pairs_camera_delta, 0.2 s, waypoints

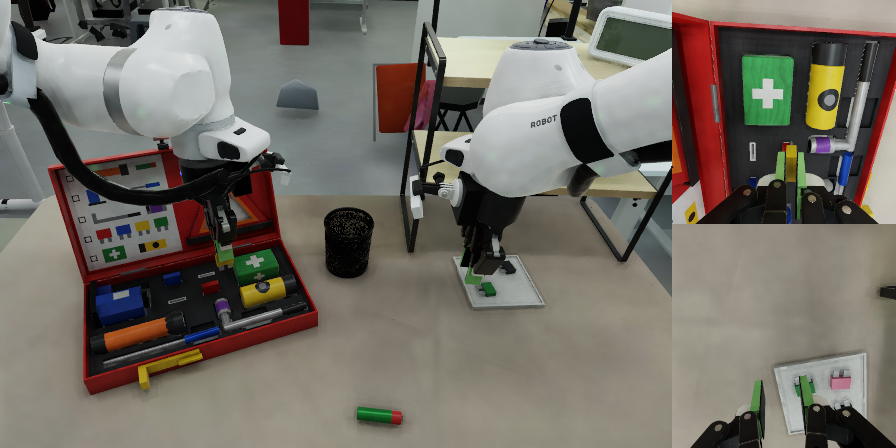R 214 72 738, -6 79 61, 2 -61 79, 36. L -178 43 731, 2 86 51, 45 45 -77, 8. Camera 582, 3 -79 -61

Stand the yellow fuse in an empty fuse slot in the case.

R: position x=+8 y=-1 z=+10 rotation rx=+0.0 ry=-1.0 rz=-1.8 grip=-1 | L: position x=-10 y=+1 z=+7 rotation rx=+2.2 ry=+0.3 rz=+1.2 grip=-8
